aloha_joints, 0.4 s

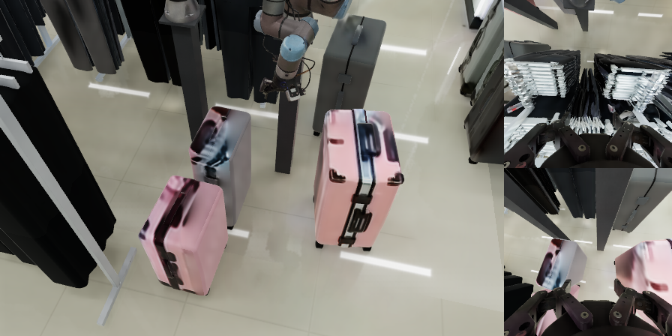R joints -106 -65 145 -162 -102 -23, -320 -240 852, 18 17 -97, 16 -98 -14, 88. L joints 73 -126 111 -102 -81 -16, 376 319 1382, 48 2 -87, -3 100 1, 88. Camera -1523 -431 1997, 59 15 -80, 23 -97 -1
[1.275, -2.200, 1.934, -1.780, -1.406, -0.277, 1.00, -1.845, -1.139, 2.534, -2.824, -1.781, -0.400, 1.00]

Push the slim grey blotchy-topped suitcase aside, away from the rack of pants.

[1.275, -2.200, 1.934, -1.780, -1.406, -0.277, 1.00, -2.241, -0.910, 2.448, -2.946, -1.775, -0.175, 1.00]
